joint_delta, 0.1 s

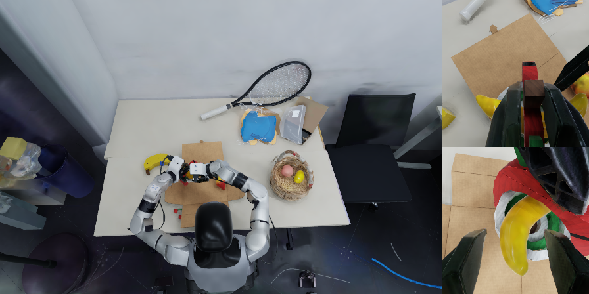R joints -96 -28 61 22 44 38 44, 338 93 142, 13 70 -70, 99 -1 17, 47. L joints -59 66 -15 -8 -69 60 -11, 374 119 180, 68 -54 -50, -62 -78 0, 14. Camera -118 -13 1174, 50 -2 -86, -5 -100 -1

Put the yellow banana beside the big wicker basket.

R508508506502497499487458 L500500500500500500500486
